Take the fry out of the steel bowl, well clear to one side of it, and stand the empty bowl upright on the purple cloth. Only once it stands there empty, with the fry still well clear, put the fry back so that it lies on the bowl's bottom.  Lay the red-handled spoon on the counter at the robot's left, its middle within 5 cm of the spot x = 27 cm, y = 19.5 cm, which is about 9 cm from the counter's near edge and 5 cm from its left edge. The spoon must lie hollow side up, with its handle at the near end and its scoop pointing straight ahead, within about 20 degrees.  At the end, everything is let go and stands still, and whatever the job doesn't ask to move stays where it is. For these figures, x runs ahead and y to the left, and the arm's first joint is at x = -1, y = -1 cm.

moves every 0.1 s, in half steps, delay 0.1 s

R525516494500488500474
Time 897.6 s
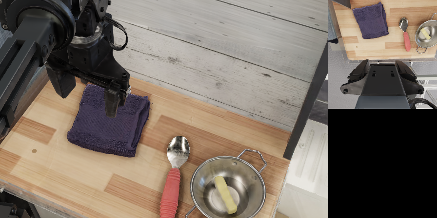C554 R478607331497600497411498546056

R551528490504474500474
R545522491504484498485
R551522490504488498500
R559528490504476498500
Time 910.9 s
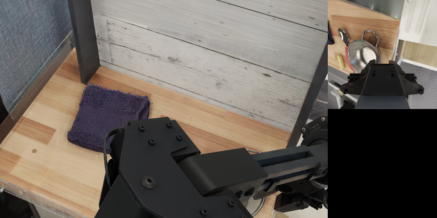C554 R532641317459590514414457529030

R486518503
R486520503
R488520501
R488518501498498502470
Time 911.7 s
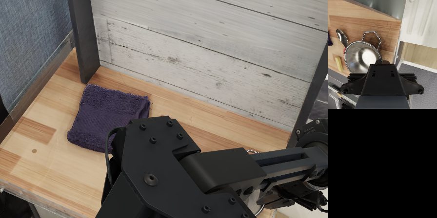C554 R531643318459590515414457529005

R494506500
R494506500
R494506500
R496504500
hold
R496504500
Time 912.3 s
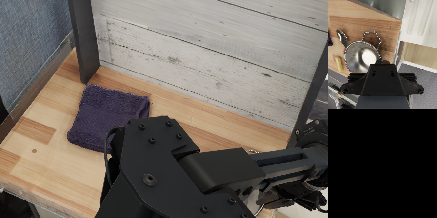C554 R531643318460590515414457529005

R498502500
R492480505
R485458509
R468454526
R459458537
R453462543
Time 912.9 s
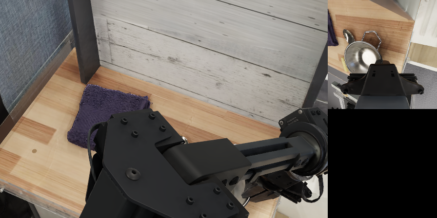C554 R525641320458590512415456528005

R448468550
R448470548
R450472550504500496496
R450472550
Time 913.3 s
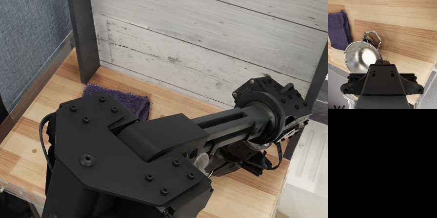C554 R514639328457590510415456528005

R448472552506500496496
R446472552506500496496
R446472552506500498496
R448474550506500498496
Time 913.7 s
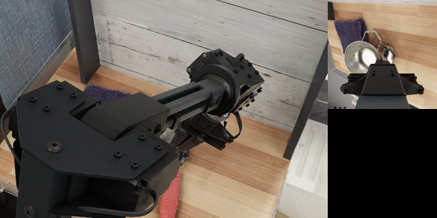C554 R502637337458590510414457529005

R469474536506500498496
R478476530508500499496
R479478535508504497496
R481478535508504497496
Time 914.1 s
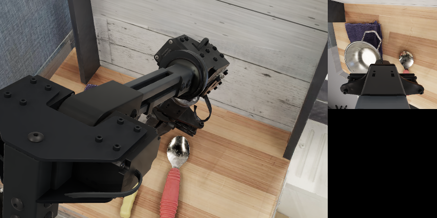C554 R494637342458590509414457528005

R482478533508500499496
R488480529506502498496
R498480522506504498496
R503488518506502498496
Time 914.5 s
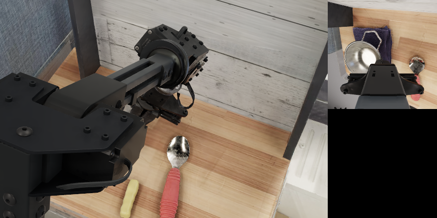C554 R489637346459591509414458528005

R503490516506502498496
R503492516506504500496
R503494516506504500496
R503494516506502498496
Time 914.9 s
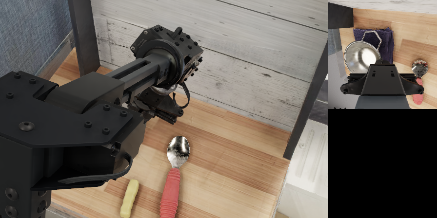C554 R488638347459591509414458527005

R503492514506502498496
R505486512506504500496
R507484511506504500496
R509484511506502500496
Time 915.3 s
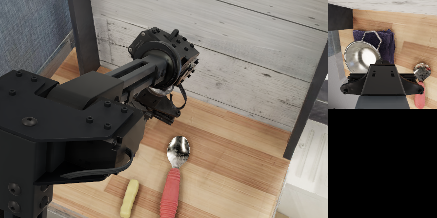C554 R487640348459591510414458527005

R511484511506504500496
R509484509504504500496
R507484509
R506490506
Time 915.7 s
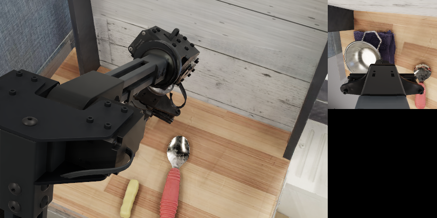C554 R487639349459590511414457527005

R504494502
hold
R504498500
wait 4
R500504502
R498512502
R498516502
R498510502
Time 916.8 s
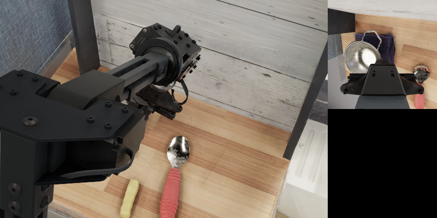C554 R488639349459590512414457527005

R500514502
R500518502
R498514502
R500508500502500498526
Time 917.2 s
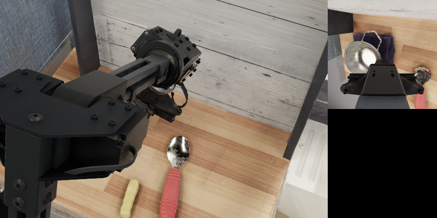C554 R487640350459590512414457528005

R500508500500500498526
R498508498500500500518
R498506498
R498506498
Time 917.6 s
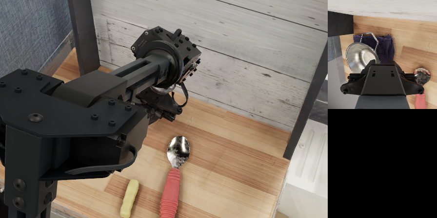C554 R488640350459590513414457528029

R498506500
R500504500
R498504498
hold
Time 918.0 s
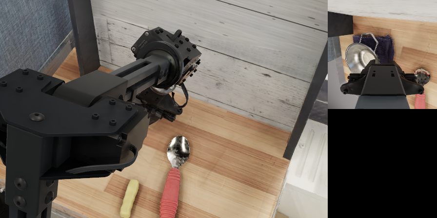C554 R488641350459590514414457528029

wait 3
R511480491498500496500
R519458485498498494500
R516460467497496486500
R514468453495498480500
R501484436492498477500
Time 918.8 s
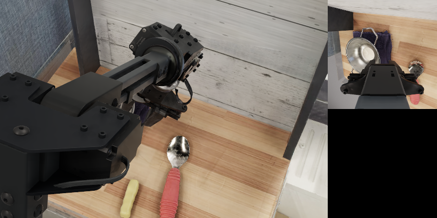C554 R490636346464593511411462526029

R497492434494496473500
R493496429494494471500
R491498433494494473500
R490498449495494480500
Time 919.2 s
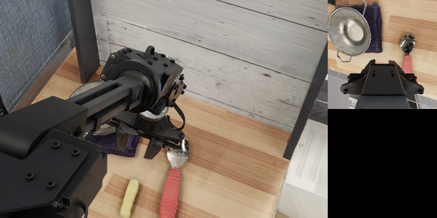C554 R490636332480598505406480527029

R493500459497496482500
R496504468497496484500
R496504472497496486500
R498502478499496488500
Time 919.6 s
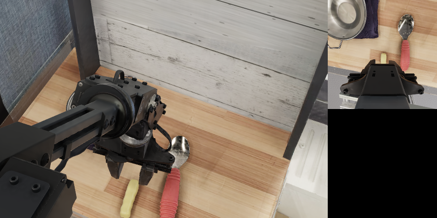C554 R488638323491600501404491525029

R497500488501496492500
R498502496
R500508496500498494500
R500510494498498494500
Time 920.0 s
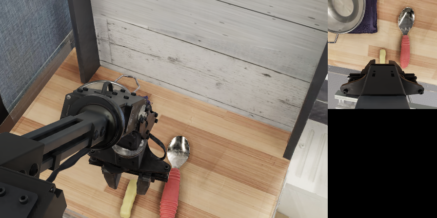C554 R488639321495600501403495524029

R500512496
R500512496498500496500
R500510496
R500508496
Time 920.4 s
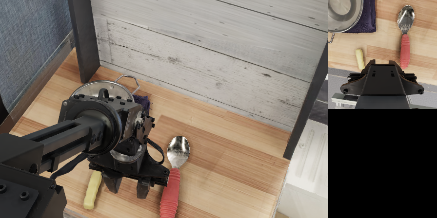C554 R488641320497600502403497524029

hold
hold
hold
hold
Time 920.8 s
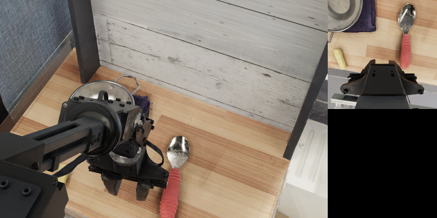C554 R488642320498600501403497524029

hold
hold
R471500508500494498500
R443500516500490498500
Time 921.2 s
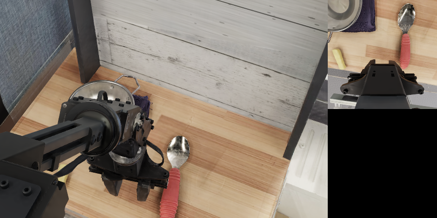C554 R487642320499600501403498524029

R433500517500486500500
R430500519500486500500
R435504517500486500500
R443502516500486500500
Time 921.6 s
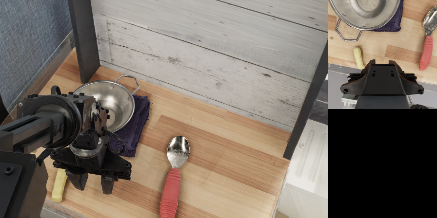C554 R475642322499600500402499518029

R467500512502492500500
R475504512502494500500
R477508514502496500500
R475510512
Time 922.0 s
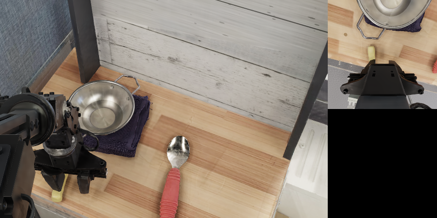C554 R468644323499600499401499513029

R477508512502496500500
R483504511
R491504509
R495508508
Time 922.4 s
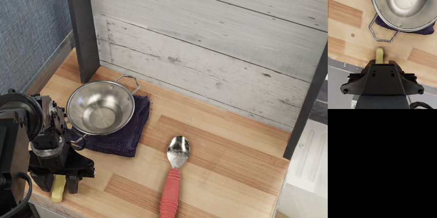C554 R465646324499600499401499511029

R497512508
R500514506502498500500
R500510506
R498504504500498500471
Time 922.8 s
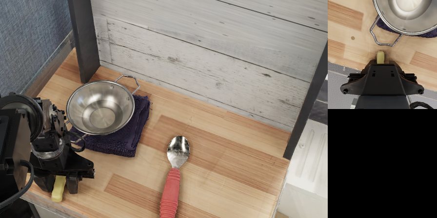C554 R464648325499600500401499510029

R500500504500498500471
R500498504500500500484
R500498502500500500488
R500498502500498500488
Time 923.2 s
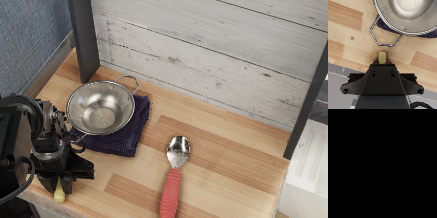C554 R464649325499600500401499510013

R500500502500500500488
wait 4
R500468502
R500436502
R503428508
R507432517506500500490
R514446525
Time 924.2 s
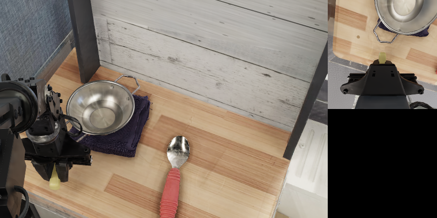C554 R464640326499600499401499510013

R521456536504502498490
R531472542
R533484547502504500490
R538498553
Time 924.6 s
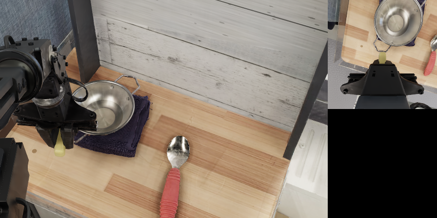C554 R467631334499600502401499510013

R542504557498506500490
R538508551496506500490
R524506528
R520508522
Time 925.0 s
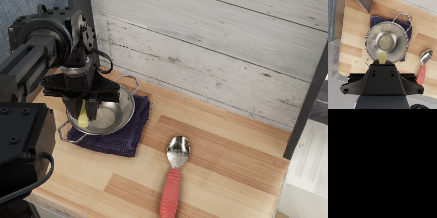C554 R473632345499600502401499512013

R520508524
R522508526500504500490
R519508519
R515504511
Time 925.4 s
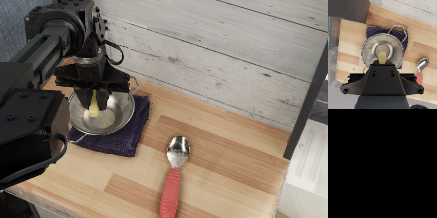C554 R476634350499600502401499513013

R512508505
R508512503
R508512505
R508512505
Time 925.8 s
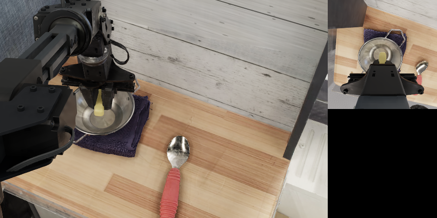C554 R477636351499600500401499514013

R508512505
R508508505
R506504502
R504498502
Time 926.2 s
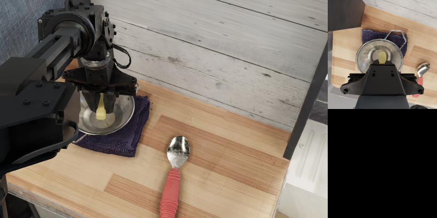C554 R478638351499600499401499514013

R504498502
R504498504
R506498502
R504498502
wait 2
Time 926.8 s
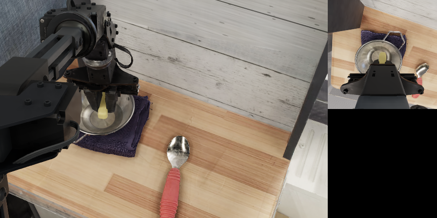C554 R478638352499600500401499514013

hold
R496512500
R492520499
R490524497
R488522495
R490520493
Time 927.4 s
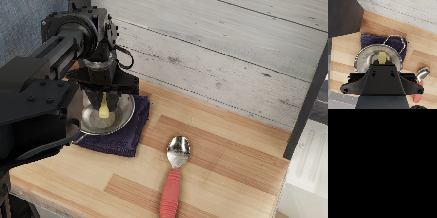C554 R478640353500600502401499514013

R490520493
R492520493
R492520493
R492518493
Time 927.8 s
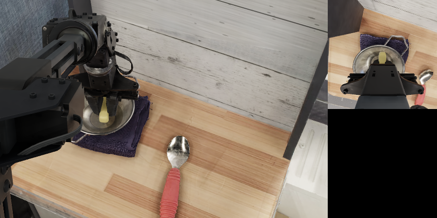C554 R478642353500600502401499513013

R494512494496500500514
R494510494496500500514
R492506495498500500511
R492506493
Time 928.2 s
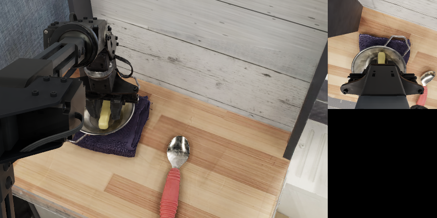C554 R478644353500600502401499514025

R494504494
R494504496
R496502498
R496502498
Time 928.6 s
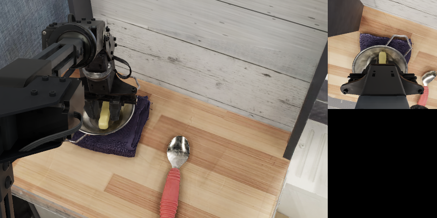C554 R477644353500600501401499514026

R500502496
hold
hold
hold
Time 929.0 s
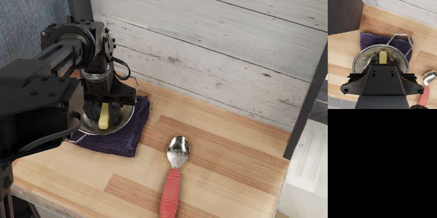C554 R477645352499600501401499514026

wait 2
R500472500
R502442498
R511438487500502500517
R522440480504502500517
R533460466504502500509
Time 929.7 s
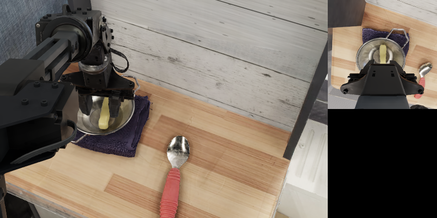C554 R477638351499600500401499514037

R541478455
R548492447
R550498444
R548500447502506500500
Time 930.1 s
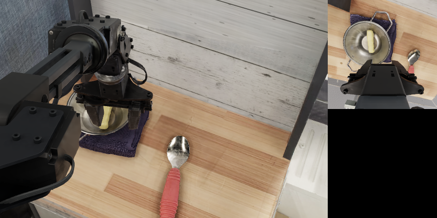C554 R484635341499600499401499514042

R548502447
R550502446
R548502447
R533498466
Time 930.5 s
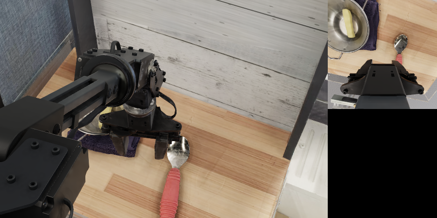C554 R493636331499600499401499515042

R526500474
R524506474502502500500
R526506472
R522504478
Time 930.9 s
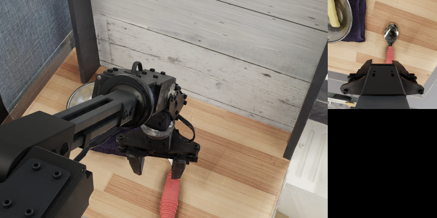C554 R498638325499600499401499515042

R515500485
R509504491
R506508496
R506510496
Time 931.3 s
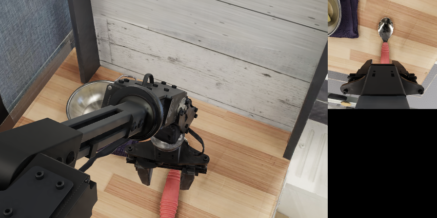C554 R500639322499600499401499516042

R506512494
R504514494500502500500
R504514494
R504508496
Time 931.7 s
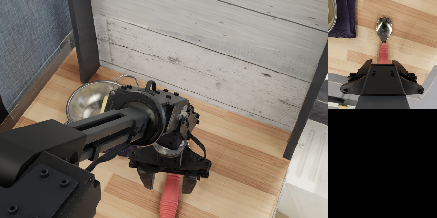C554 R501641322500600500401500516042

R502502498
hold
hold
hold
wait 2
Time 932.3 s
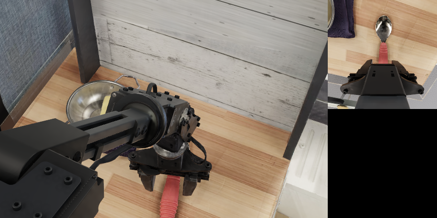C554 R501641321500600500401500516042

hold
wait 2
R500512500
R500520500
R500524498
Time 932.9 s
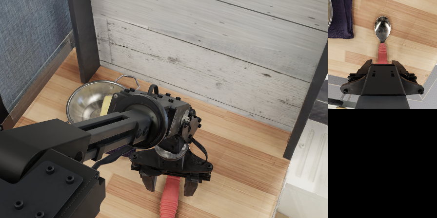C554 R501643321500600501401500517042

R500520500
R498516500
R500514500
R500514500
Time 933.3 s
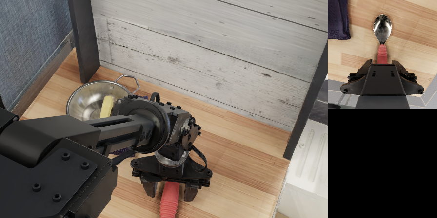C554 R501646321500600501401500517042

R500514500
R498512500
R498508500500502502460
R498504500500502502460
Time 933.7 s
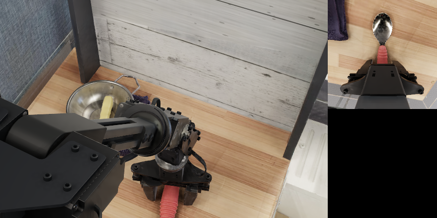C554 R501648321500600500401500517035

R500502500500500500473
R500502500500500500478
R500500500500500500478
R498502498500500500478
R500502500
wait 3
R498470500
R498440502
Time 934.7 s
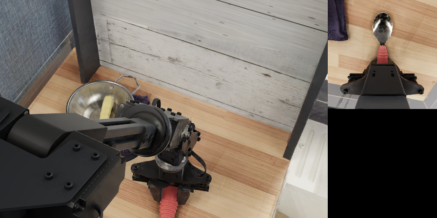C554 R501649321499600500401499517023

R483432507500504500490
R473436514504506498490
R456452527504504498490
R439462534502504498490
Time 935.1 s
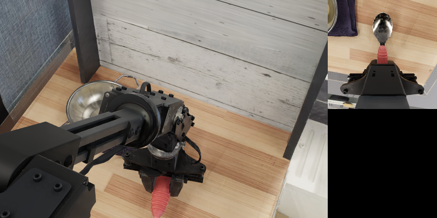C554 R498639321499600499402499522023

R429476535500504498490
R425482535502502498490
R425488533502500500490
R428488531500502500490
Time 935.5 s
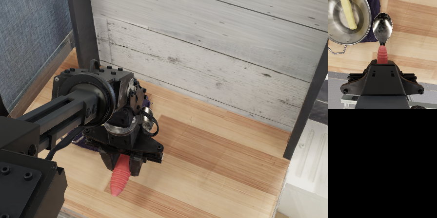C554 R485637327499600500404499528023

R426488531500504500490
R426490531500502498490
R449492518
R451494518498500500490
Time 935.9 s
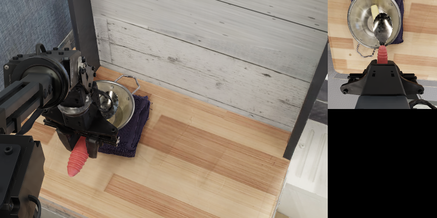C554 R472635333499600502405499532023

R442492524498506500490
R428492531500502498490
R426500527498502498490
R432506525498502498490
